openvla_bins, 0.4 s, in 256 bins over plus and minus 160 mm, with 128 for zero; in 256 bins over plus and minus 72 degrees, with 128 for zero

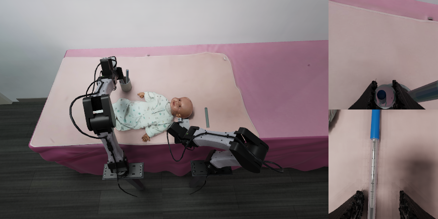R 104 147 985, 0 4 100, 100 -6 0, 38. L -286 -229 1046, -3 -40 92, 98 -18 -4, 18. Camera 941, 0 -51 -86

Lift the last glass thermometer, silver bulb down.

127 128 127 128 128 128 103 128 128 127 127 128 128 31
